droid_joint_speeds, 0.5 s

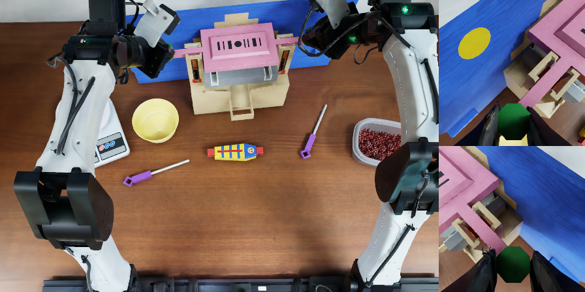R joints -1 123 124 -59 -32 -41, 527 -158 234, 45 53 -72, 77 -64 1, 24. L joints -3 110 103 -46 24 30, 495 159 229, 53 -43 -73, -63 -78 1, 24. Camera 29 38 895, 35 1 -94, -1 -100 -1

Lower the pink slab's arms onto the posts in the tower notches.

[0.00, 0.00, 0.01, -0.01, 0.00, 0.02, 0.49, 0.00, 0.00, 0.00, 0.00, 0.01, 0.01, 0.49]
